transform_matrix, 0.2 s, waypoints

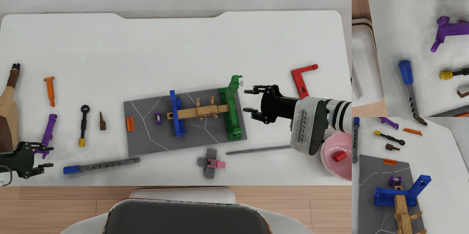R 325 -173 217, 36 62 -70, 90 -3 44, 39. L 201 354 152, 16 -57 -80, 98 -3 22, 37. Camera 145 3 861, 22 1 -98, -2 -100 -2
right matrix: -0.251 0.898 0.361 0.325 0.786 -0.029 0.618 -0.173 0.566 0.439 -0.698 0.217; gripper: 0.039
left matrix: 0.150 0.975 0.162 0.201 0.820 -0.031 -0.572 0.354 -0.552 0.219 -0.804 0.152; gripper: 0.037

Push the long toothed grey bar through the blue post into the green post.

right matrix: -0.278 0.872 0.403 0.324 0.733 -0.079 0.676 -0.183 0.621 0.483 -0.617 0.208; gripper: 0.040
left matrix: 0.056 0.989 0.134 0.190 0.823 0.030 -0.567 0.358 -0.565 0.143 -0.812 0.134; gripper: 0.036
